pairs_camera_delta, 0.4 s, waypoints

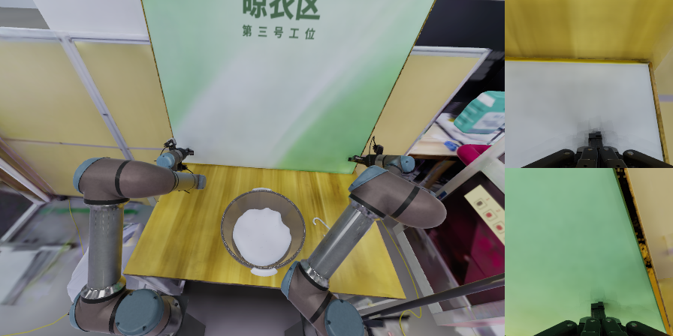R 596 -50 1195, -42 -10 90, 86 27 43, 0. L -404 -111 1225, 3 -28 96, -100 -5 2, 0. Camera 942, 2 -69 -72

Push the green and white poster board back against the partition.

R: position x=+2 y=-23 z=+24 rotation rx=-0.1 ry=-0.1 rz=+0.1 grip=+1 | L: position x=+2 y=-26 z=+25 grip=+1
